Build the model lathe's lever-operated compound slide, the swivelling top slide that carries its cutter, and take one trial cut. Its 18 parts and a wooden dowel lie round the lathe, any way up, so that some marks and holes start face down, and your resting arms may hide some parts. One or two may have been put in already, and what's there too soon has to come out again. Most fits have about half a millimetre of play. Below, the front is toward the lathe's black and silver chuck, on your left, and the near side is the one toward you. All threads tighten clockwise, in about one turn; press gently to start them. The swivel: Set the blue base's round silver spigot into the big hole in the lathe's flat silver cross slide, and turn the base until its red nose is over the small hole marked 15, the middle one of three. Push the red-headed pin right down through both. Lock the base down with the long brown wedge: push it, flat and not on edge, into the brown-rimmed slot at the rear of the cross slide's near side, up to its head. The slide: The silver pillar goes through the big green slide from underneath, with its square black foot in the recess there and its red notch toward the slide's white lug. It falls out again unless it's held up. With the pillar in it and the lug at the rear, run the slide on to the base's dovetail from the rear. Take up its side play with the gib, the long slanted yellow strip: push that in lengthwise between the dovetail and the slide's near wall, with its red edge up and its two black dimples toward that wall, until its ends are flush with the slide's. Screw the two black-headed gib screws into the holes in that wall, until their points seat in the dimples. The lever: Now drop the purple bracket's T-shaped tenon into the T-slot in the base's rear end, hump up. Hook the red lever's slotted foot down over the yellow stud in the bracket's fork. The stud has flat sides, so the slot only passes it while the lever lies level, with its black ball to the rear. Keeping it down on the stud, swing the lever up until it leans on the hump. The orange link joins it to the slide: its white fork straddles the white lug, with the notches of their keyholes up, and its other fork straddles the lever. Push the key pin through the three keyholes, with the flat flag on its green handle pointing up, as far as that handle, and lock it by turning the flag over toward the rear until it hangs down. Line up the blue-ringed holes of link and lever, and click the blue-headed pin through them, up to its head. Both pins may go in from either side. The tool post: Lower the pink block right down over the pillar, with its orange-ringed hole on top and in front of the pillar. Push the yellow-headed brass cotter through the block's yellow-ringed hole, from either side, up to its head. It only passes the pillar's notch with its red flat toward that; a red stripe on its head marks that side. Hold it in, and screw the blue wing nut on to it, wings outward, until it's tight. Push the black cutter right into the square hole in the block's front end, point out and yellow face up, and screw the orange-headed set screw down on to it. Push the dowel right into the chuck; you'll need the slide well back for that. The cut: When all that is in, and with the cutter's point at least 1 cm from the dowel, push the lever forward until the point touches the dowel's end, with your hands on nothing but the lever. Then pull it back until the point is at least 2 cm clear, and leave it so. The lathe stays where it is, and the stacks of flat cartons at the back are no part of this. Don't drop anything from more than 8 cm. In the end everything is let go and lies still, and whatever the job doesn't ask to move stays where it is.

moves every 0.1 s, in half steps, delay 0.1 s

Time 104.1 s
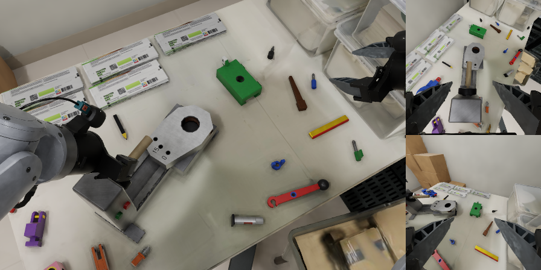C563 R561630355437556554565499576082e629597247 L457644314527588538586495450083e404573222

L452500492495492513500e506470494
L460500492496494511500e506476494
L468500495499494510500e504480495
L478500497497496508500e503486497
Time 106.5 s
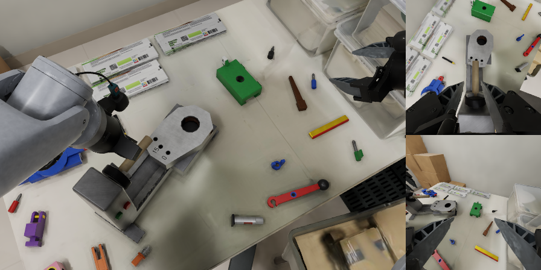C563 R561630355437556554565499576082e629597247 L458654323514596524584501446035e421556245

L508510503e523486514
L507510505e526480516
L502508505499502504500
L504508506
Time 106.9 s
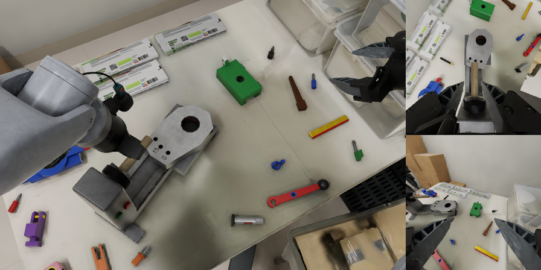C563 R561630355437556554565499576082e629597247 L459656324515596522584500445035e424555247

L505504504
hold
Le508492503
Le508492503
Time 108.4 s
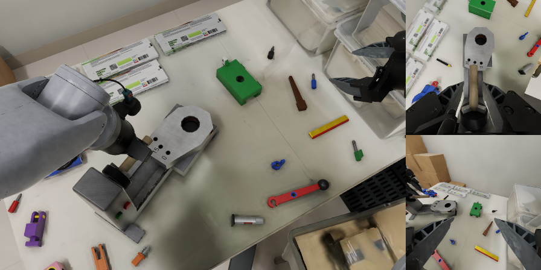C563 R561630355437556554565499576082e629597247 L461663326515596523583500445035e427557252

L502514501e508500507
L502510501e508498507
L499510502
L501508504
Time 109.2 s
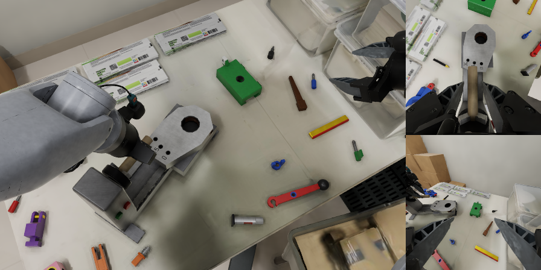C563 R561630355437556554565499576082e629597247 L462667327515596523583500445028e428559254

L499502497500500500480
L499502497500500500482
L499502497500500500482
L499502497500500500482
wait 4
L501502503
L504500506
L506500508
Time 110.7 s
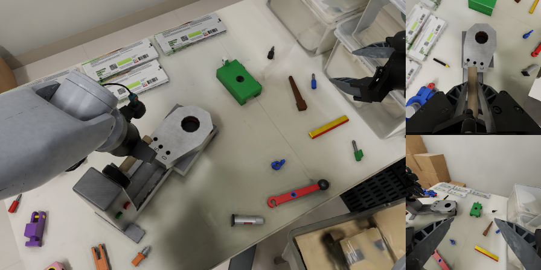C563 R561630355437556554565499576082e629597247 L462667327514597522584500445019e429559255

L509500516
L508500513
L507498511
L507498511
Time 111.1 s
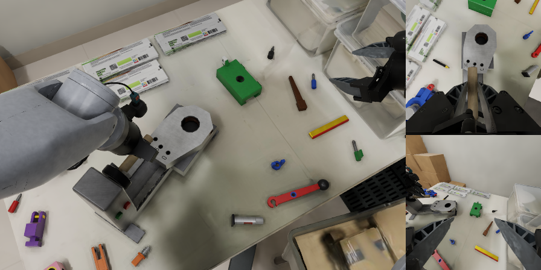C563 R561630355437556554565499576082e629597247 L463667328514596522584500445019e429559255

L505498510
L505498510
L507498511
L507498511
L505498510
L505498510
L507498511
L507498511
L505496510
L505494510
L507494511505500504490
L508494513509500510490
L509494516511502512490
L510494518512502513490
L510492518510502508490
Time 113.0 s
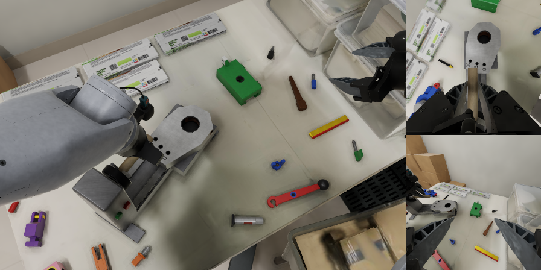C563 R561630355437556554565499576082e629597247 L463668328505596526583510446019e431558256

L509492516505502498490
L508494513
L502496505
L502496505
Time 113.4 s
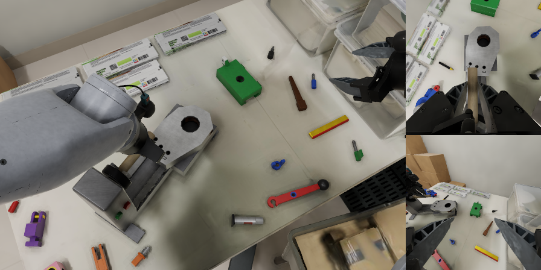C563 R561630355437556554565499576082e629597247 L464667329507596528583510445019e431558256

L502496505
L502496505
L502496505
L502496505
L502498505
L501498504
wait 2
L505498510
L509498516
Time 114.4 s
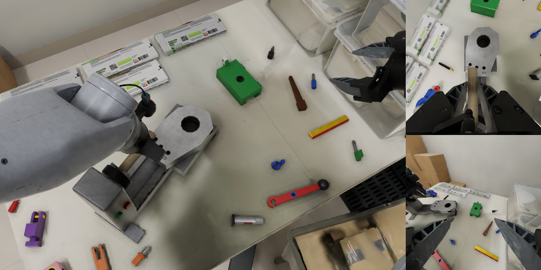C563 R561630355437556554565499576082e629597247 L464667330507596528583510445019e432558257

L509500516
L506500508
L504502506
L504502506
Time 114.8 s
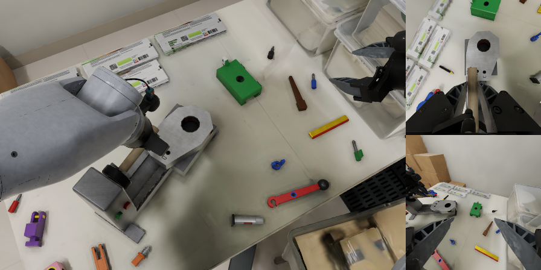C563 R561630355437556554565499576082e629597247 L466667333507596529583511445019e433559258

L506500508
L506502506
L509504503
L508504501
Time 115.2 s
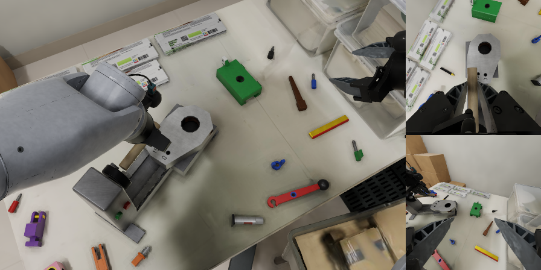C563 R561630355437556554565499576082e629597247 L467666335506595529583511445019e434559259

L504502499
hold
L501504496
L501504496
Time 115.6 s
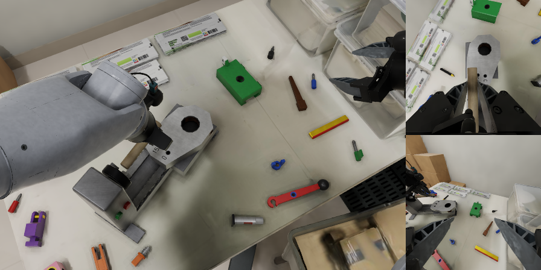C563 R561630355437556554565499576082e629597247 L467666335506595529583511445019e435560260

L501502496
L501502496
L501502496
L501502496
L501502496
L501502496
hold
L515506505500508500490
L529510514498516499490
L533520497498526499490
L530528474498534499490
L527534459496536501490
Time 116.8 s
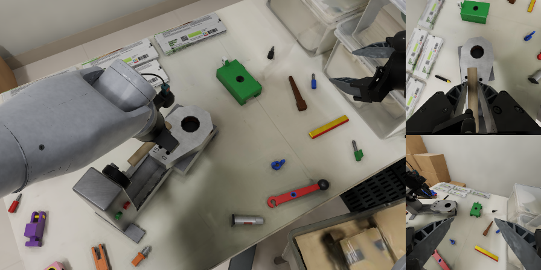C563 R561630355437556554565499576082e629597247 L473669335511596527574510433019e437561262

L524532455496534501490
L524532455494534498490
L522532455494536498490
L520532456496536501490
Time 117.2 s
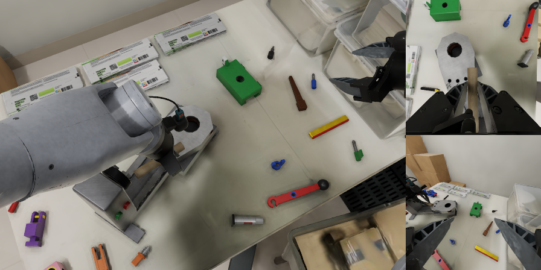C563 R561630355437556554565499576082e629597247 L478675327518596520554508416019e438562263

L520530454496534501490
L523530453496534501490
L523532453496536499490
L523532453496536499490
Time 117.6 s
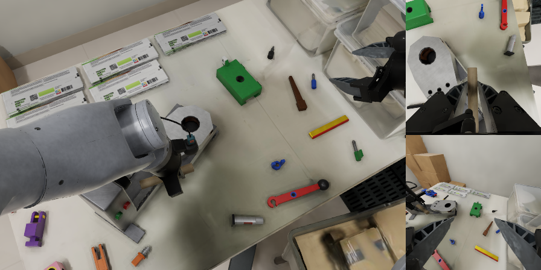C563 R561630355437556554565499576082e629597247 L483680318523597513530506405019e440562264

L518534453496534501490
L520534454494534500490
L520534454494536500490
L520536456496536499490
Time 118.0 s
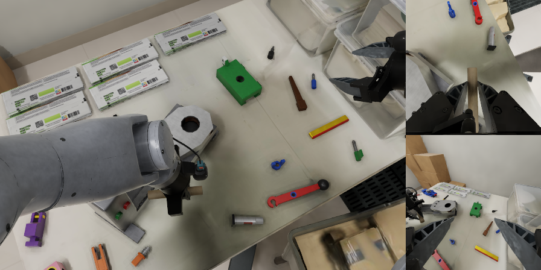C563 R561630355437556554565499576082e629597247 L488687309525597504504503400019e442564266

L518536460496532499490
L510524472496520501490
L505524485497510501490
L503528492500508500490
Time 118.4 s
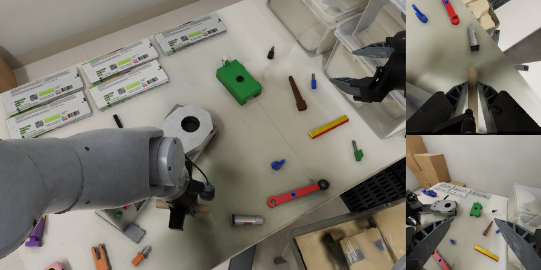C563 R561630355437556554565499576082e629597247 L491692303526597497485501401019e446567269

L504530489498508499490
L503524491498506499490
L503520492500506500490
L500518494
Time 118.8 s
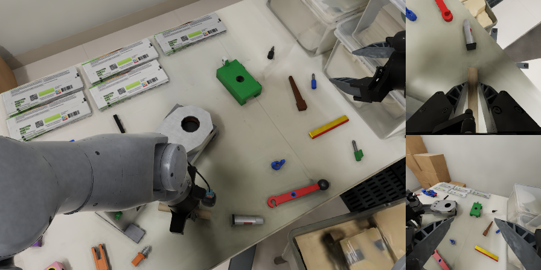C563 R561630355437556554565499576082e629597247 L492697301526597495480500402019e447571270

L499514496
L499512497
L498512499
L498508499
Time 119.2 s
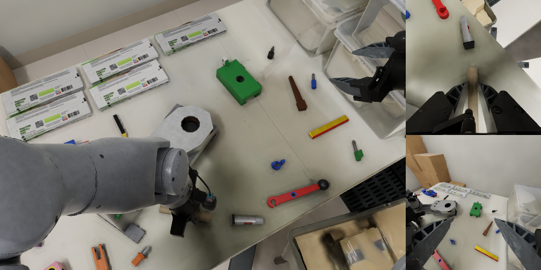C563 R561630355437556554565499576082e629597247 L492700301526597495479500402019e447573271

L500508500
L500510500
L498508499
L498504499
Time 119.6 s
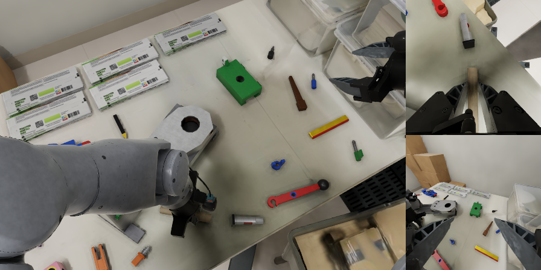C563 R561630355437556554565499576082e629597247 L492701301526597495479500402019e448574271

hold
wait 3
L498500499500502500514
L498500499500502500512
L500500500500500500509
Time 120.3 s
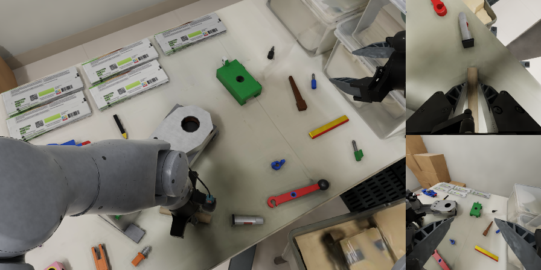C563 R561630355437556554565499576082e629597247 L492702300526597495479500402024e448574271

hold
L497478501
L493456502
L483430517503506503530
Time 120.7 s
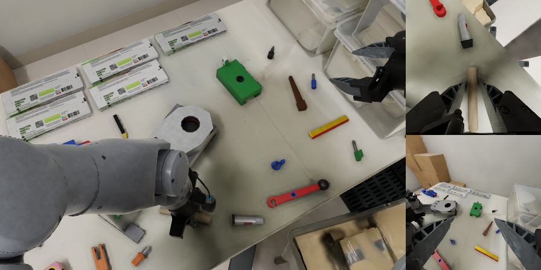C563 R561630355437556554565499576082e629597247 L492699300525597494478500403029e448572271

L474416531506510506530
L468408550510516508518
L464406560509522510500
L460406571511522510500
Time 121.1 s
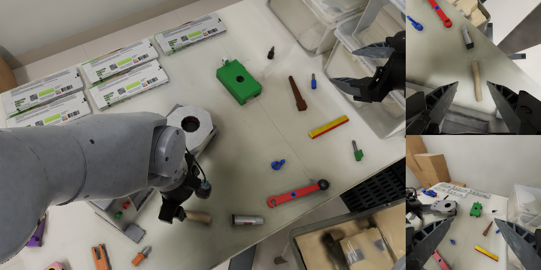C563 R561630355437556554565499576082e629597247 L487684306520598494467501406059e449560267

L462408573513520511500
L453418568513522511500
L443424565511524510500
L436446550509518510500
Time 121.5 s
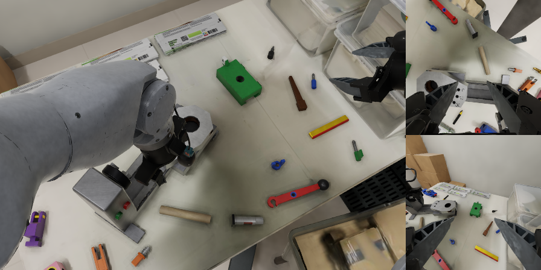C563 R561630355437556554565499576082e629597247 L478667319512599499450505413059e451552264

L433466540510514508500
L430476531506512506500
L455482520505504504500
L452492515505504504500
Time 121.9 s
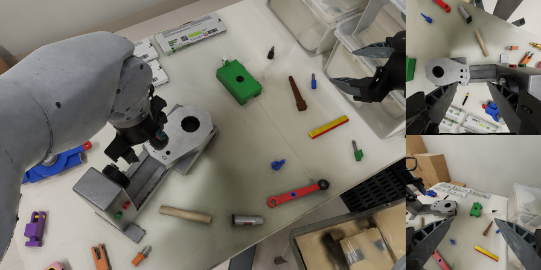C563 R561630355437556554565499576082e629597247 L466660326506600503440506420059e450551262

L436498514507512505500
L420498517506512506500
L451498508503504503500
L453504507504506501500
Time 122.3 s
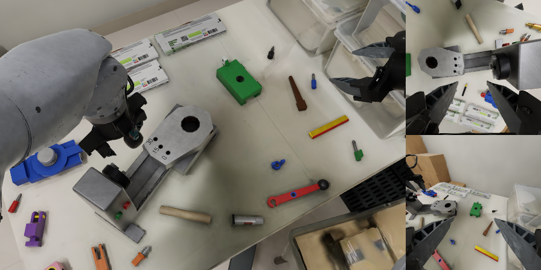C563 R561630355437556554565499576082e629597247 L455660329502600506433506426059e447551261

L437510505507512505500
L420514506506510506500
L451508500503504503500e471510492
L451512500503506503500e471512492
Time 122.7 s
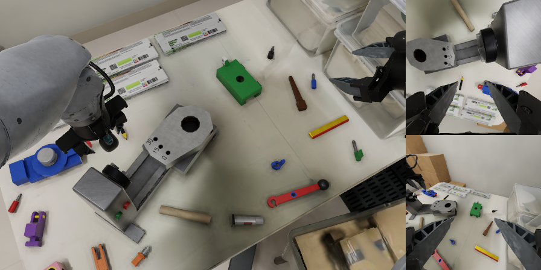C563 R561630355437556554565499576082e629597247 L444662331498599510427506432059e443552260

L441516500505512504500
L424522499507512505500
L452512498504504501500
L453514496503504503500
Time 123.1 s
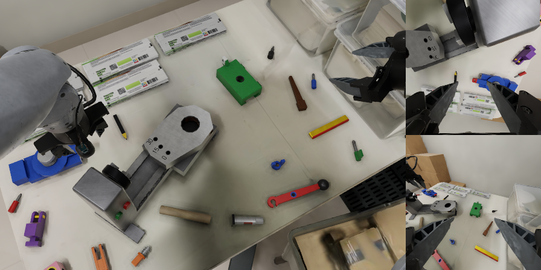C563 R561630355437556554565499576082e629597247 L433665331496599514420505440059e438555259

L439518500506512506500
L423524496504512506500
L451514496
L452514498504504501500
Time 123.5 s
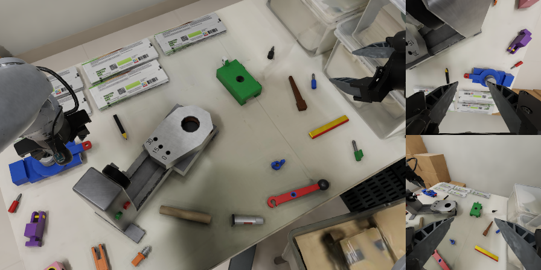C563 R561630355437556554565499576082e629597247 L422669332493598517415503447059e435558259

L439520500507510505500
L430524495506508506500
L451518496503506503500
L463518498504504501500
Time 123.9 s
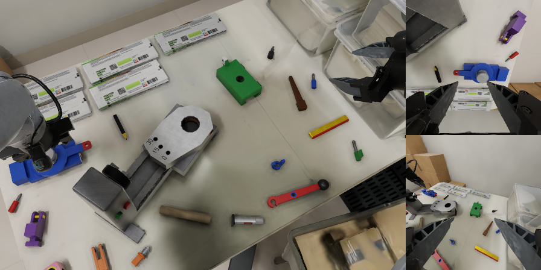C563 R561630355437556554565499576082e629597247 L412673332491597521411501454059e431561258

L466522499
L469522498502500501500
L473518499502502501500
L477514498
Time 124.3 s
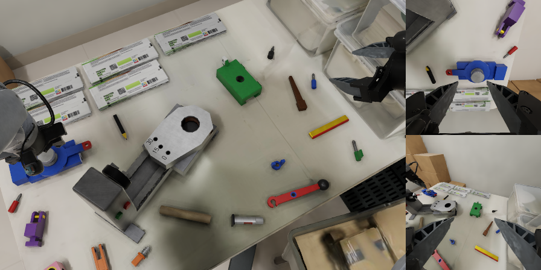C563 R561630355437556554565499576082e629597247 L407677333490597523409501458059e429565258

L480510497502500501500
L482508496
L482508496
L484508499
